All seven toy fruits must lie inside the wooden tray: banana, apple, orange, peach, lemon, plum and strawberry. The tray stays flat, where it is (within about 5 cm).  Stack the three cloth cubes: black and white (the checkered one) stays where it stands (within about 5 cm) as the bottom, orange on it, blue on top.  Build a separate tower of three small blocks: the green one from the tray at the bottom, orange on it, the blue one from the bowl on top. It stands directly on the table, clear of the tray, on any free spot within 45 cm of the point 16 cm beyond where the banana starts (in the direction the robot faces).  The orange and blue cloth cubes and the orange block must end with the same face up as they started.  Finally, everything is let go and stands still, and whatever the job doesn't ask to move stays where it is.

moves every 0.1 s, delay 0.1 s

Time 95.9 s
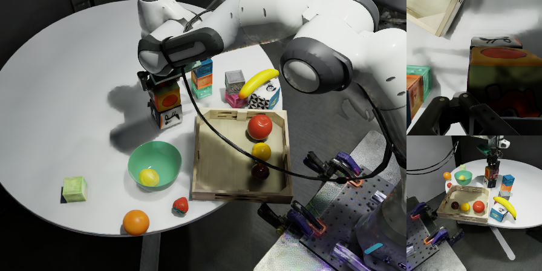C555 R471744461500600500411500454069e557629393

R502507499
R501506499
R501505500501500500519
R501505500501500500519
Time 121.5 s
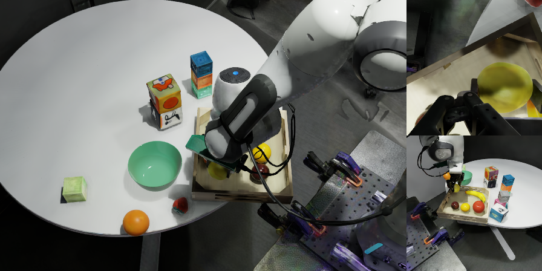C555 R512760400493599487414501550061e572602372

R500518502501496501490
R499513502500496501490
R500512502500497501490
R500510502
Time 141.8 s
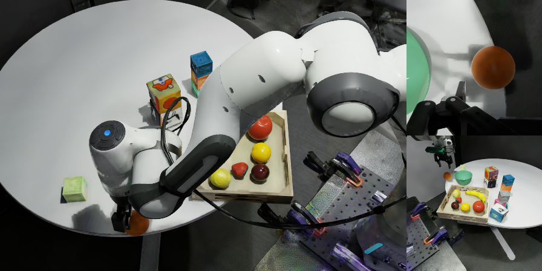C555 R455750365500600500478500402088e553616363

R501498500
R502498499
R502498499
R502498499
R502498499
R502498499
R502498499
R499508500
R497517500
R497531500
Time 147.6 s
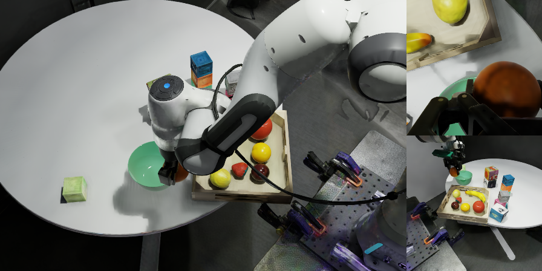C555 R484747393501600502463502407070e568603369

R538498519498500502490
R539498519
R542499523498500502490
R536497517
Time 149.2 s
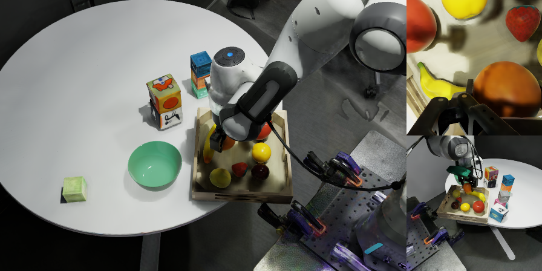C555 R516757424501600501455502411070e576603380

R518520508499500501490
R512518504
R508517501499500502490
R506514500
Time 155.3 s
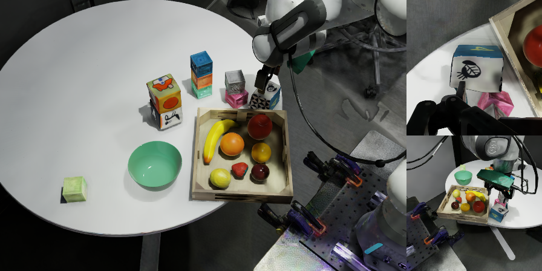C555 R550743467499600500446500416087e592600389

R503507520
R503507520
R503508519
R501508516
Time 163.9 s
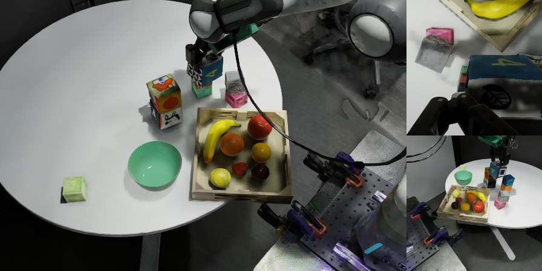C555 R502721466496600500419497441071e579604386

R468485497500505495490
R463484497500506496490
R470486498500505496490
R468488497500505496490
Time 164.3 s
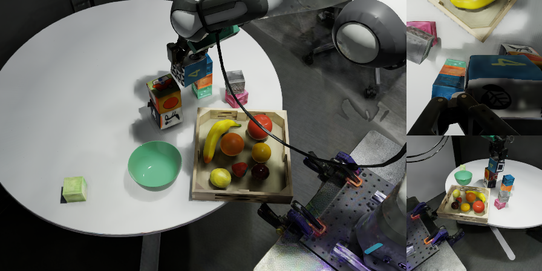C555 R490719464496600500417497444071e574608387

R467489496500506495490
R466489496501506495490
R470490497501505496490
R476495498501506496490
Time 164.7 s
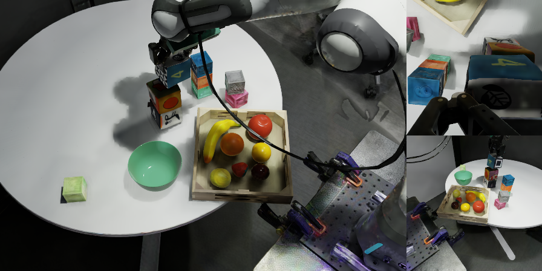C555 R479718462496600499415496447071e568613388

R483498500501506496490
R488500501501507496490
R492500501501506495490
R495498500501505495490
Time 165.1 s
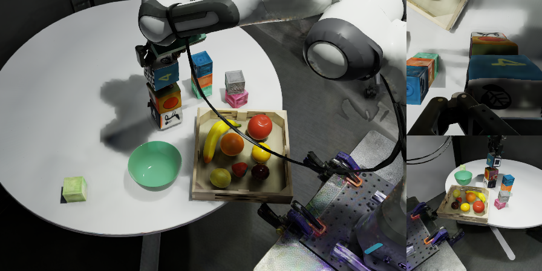C555 R471720461496600499413496451071e564618389

R500497500501504496490
R504497500501503496490
R508497500501502496490
R509497500502502496490
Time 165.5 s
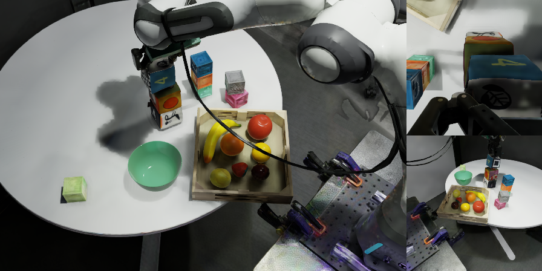C555 R469723460497600499411496454071e562620390

R509497500502502496490
R508495500502502497490
R508493500502501497490
R508491501502501497490
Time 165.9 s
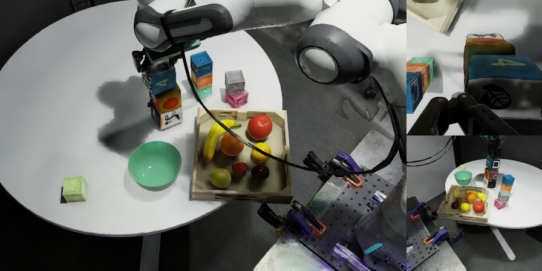C555 R469724460497600498411497454071e562621390

R507491501502501497490
R507491501502501497490
R507491501502501497490
R507491500502501497490
R506491499
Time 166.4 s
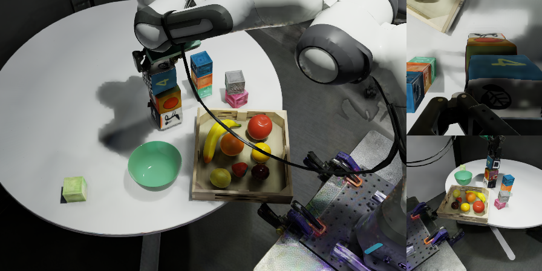C555 R470724460498600499411498454071e562621390

R506492498
R505493498
R504496498
R503499499
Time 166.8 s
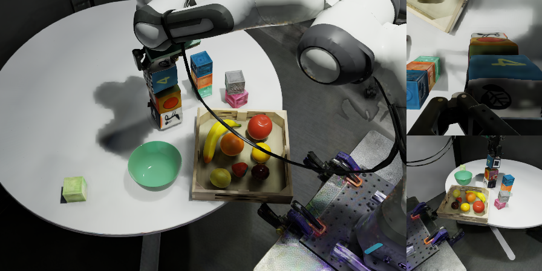C555 R471722460500600501411500455071e562620390

R502502499
R502503499
R501503499
R501502499
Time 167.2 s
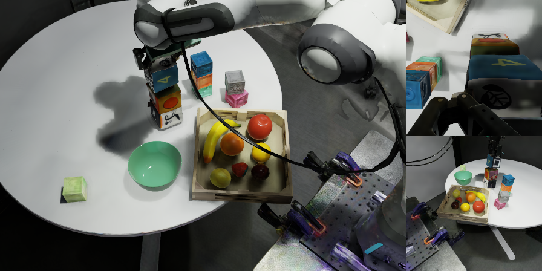C555 R471722460500600500411500455071e562620389

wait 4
R499502500
R498504500
R498505500
R498506500
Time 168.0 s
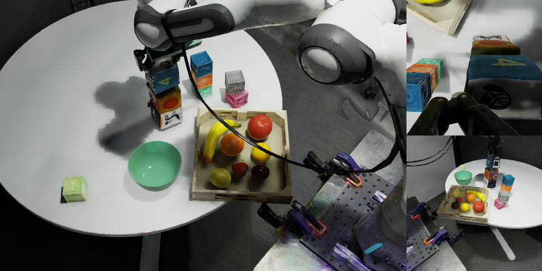C555 R472722460501600500411501455071e562620389

R497506501
R497506502
R497505502
R496505503
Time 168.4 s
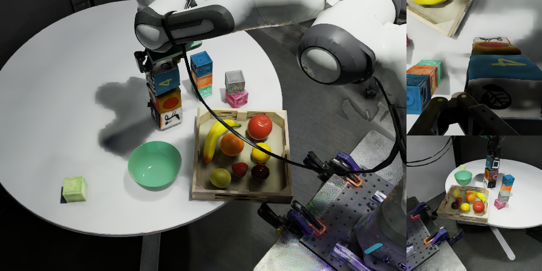C555 R472723459501600500411501455071e562620389

R496505503501500502517
R496505503501500502517
R496504503501500502517
R497503502500500501511
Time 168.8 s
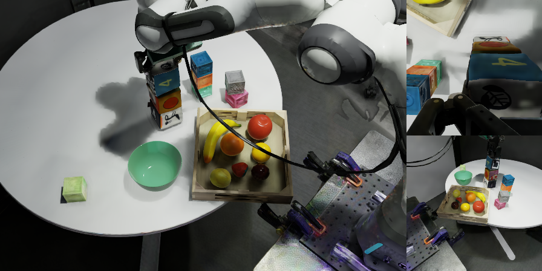C555 R472724459501600500411501455081e562620389

R497503502
R497502502
R497502502
R497502502
R497503502
R498503502
R498503501
R498502501
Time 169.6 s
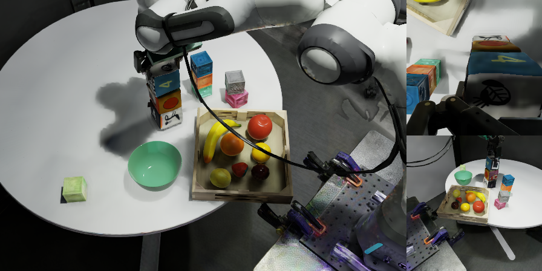C555 R472724460500600501411500455088e562620389

R498501501
R498500501
R498499501
R498499501
R498499501
hold
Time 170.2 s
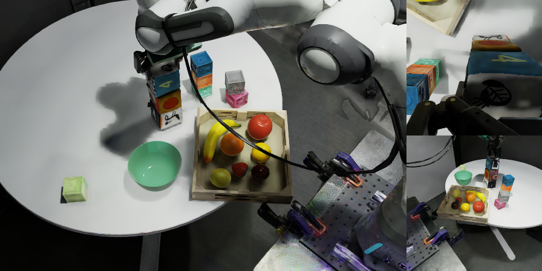C555 R472725460500600501411500455088e562620390

hold
hold
R500492499
R501484499
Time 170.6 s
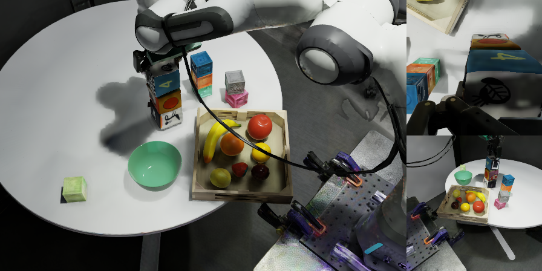C555 R471725460500600501411500455088e561620390

R501469498
R503457497
R505447495
R507442494
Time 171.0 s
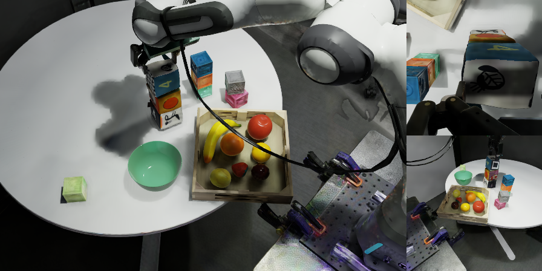C555 R469718461499600501411499455088e562620389

R508449494
R508459494
R508475494
R508487494
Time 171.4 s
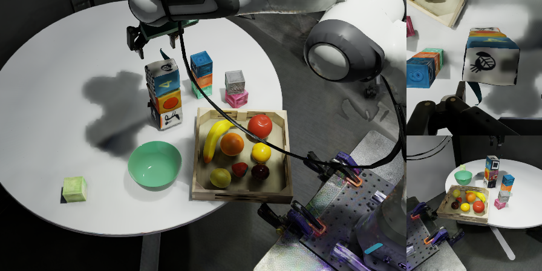C555 R469704461498600501411499455088e564616388

R508495494
R508497494
R507497495
R507497495
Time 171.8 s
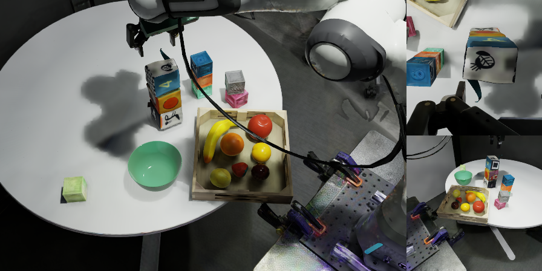C555 R469703461499600501411499455088e564616388

R506496495
R505496496
R504496497
R504498498
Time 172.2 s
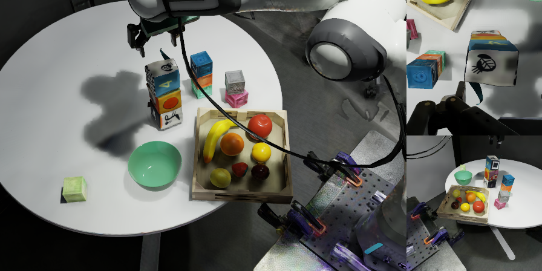C555 R470703461500600500411500455088e565616387

R503500498
R503501498
R502502499
hold
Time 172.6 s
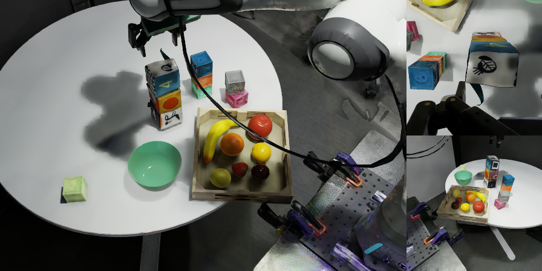C555 R471702460500600500411500455088e565615387

hold
R498500502
R498500502
R498500502
R498500502
R498500502
R498500501
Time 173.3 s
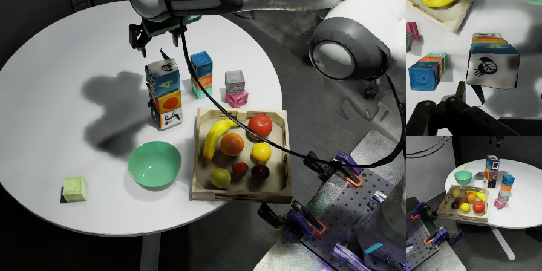C555 R472702460500600500411500455088e565614387

hold
hold
hold
hold
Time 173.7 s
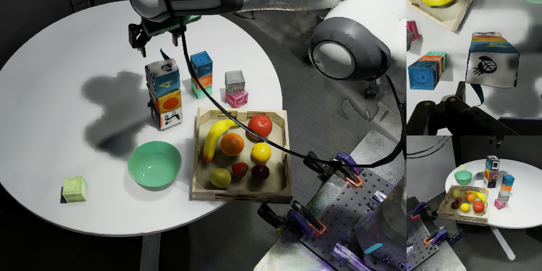C555 R471702460500600500411500455088e565614387

hold
hold
hold
hold
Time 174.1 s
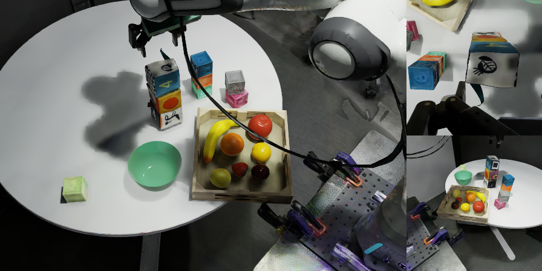C555 R471702460500600500411500455088e565614387

hold
hold
hold
hold
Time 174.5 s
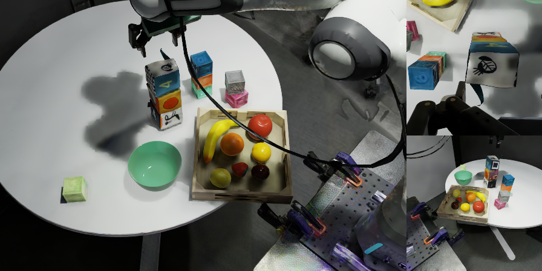C555 R471702460500600500411500455088e565614387

done
